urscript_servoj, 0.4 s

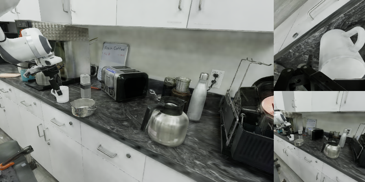R joints 19 10 23 -133 -35 144 96, 429 327 57, 26 -14 -96, 47 88 0, 86. Camera 128 -471 379, 74 58 -35, 64 -76 9
servoj([0.3259, 0.1739, 0.3962, -2.3250, -0.6179, 2.5146, 1.6722])
rq_move(6)

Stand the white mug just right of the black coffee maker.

servoj([0.3318, 0.1978, 0.3882, -2.2999, -0.6525, 2.5084, 1.6934])
rq_move(167)
